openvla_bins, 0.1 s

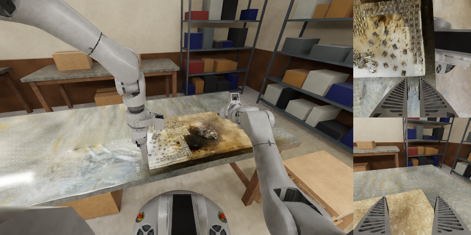R 276 -49 868, 2 -14 99, 100 -1 -2, 119. L -138 170 634, 1 83 55, 20 54 -82, 29. Base. Camera 547, 0 -84 -55

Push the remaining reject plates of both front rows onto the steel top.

128 128 128 128 128 128 253 132 129 128 128 128 128 64 128 128 128
